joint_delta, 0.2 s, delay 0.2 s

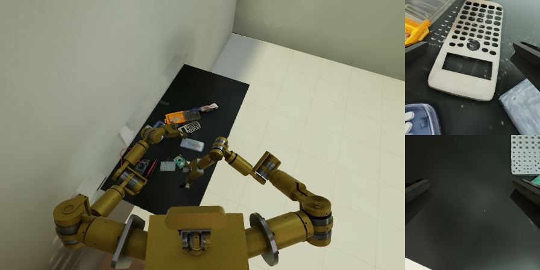R joints -43 93 50 -80 42 91 -24, 328 92 84, 1 50 -87, 100 -2 0, 88. L joints 30 95 -65 -31 -35 45 24, 714 72 18, 49 -56 -67, -76 -65 0, 90. Camera -113 -6 1324, 51 -2 -86, -3 -100 1

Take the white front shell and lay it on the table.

R500500500500500500500501 L511487477506455481570501
